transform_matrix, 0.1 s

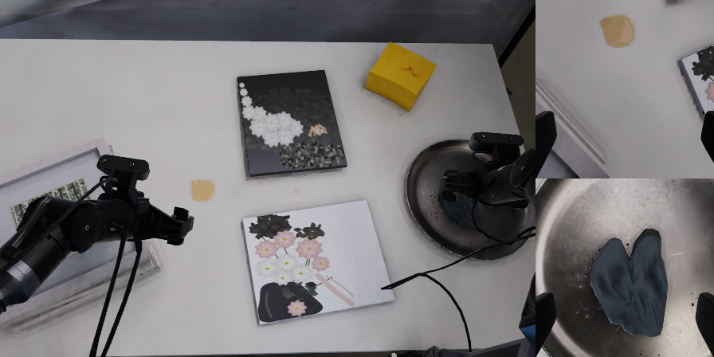R 320 -433 76, 29 -5 -96, -15 -99 1, 98. L 266 139 147, 34 -32 -88, -31 -93 22, 100. Camera 1 3 860, 42 -6 -91, -5 -100 4
right matrix: 0.947 -0.148 0.286 0.320 -0.140 -0.989 -0.048 -0.433 0.290 0.006 -0.957 0.076; gripper: 0.098
left matrix: 0.888 -0.310 0.341 0.266 -0.200 -0.926 -0.322 0.139 0.415 0.217 -0.883 0.147; gripper: 0.100

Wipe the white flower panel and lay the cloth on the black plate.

right matrix: 0.961 -0.150 0.233 0.329 -0.144 -0.989 -0.043 -0.436 0.236 0.007 -0.972 0.058; gripper: 0.100
